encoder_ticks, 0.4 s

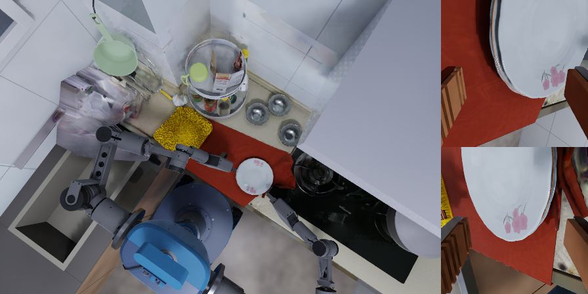R joints -8 18 -101 129 51 28, 393 -232 87, 22 73 -64, -19 -61 -77, 46. L joints -5 72 -91 -96 49 -88, 403 -7 87, 17 -65 -74, 19 -72 67, 47. Camera 306 -20 1308, 13 8 -99, 55 -83 0
1956,2249,894,3515,2630,2372,46,1988,2871,1012,950,2610,1050,47

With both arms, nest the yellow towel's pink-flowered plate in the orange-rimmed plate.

2033,2232,894,3529,2690,2409,48,1909,2851,1007,864,2637,1063,47
